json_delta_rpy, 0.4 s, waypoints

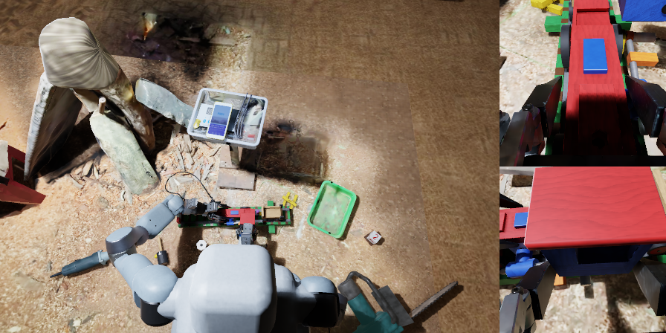R 326 -9 137, 69 0 -73, -1 -100 -1, 64. L 393 87 104, 2 -87 -50, -100 -4 3, 56. Camera 25 -30 1568, 40 1 -92, 3 -100 0

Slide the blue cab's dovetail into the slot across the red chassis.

{"right": {"rotation": {"roll": 0.0, "pitch": -0.1, "yaw": -0.1}, "grip": 0.23}, "left": {"position": {"x": -0.3, "y": -0.2, "z": 0.0}, "rotation": {"roll": 0.0, "pitch": 0.0, "yaw": -0.1}, "grip": 0.00}}
